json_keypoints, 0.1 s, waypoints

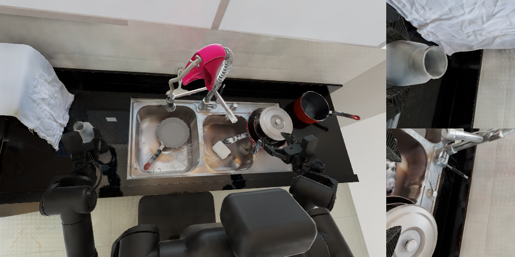R 382 -338 206, 79 21 -58, 26 -96 1, 95. L 415 471 141, 77 24 -59, 29 -96 0, 63. Camera 149 202 1004, 30 -21 -93, -6 -98 20
{"right": {"points": [287.6, -363.1, 276.1, 366.7, -282.8, 205.4, 396.9, -393.4, 206.7]}, "left": {"points": [322.2, 441.8, 210.9, 427.4, 430.6, 140.5, 402.9, 510.4, 140.6]}}

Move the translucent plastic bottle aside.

{"left": {"points": [341.8, 430.4, 211.1, 444.5, 426.8, 140.5, 424.4, 491.7, 140.7]}}
